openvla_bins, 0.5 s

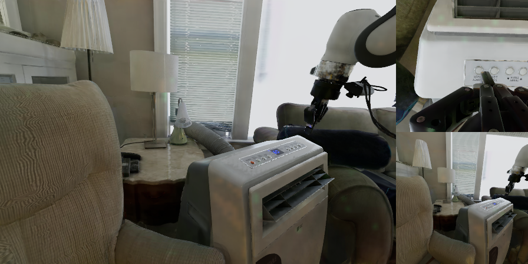R 370 -5 646, -15 90 40, -79 14 -60, 0. Camera 459, 4 -96 -26

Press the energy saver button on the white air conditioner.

126 137 133 128 128 128 0
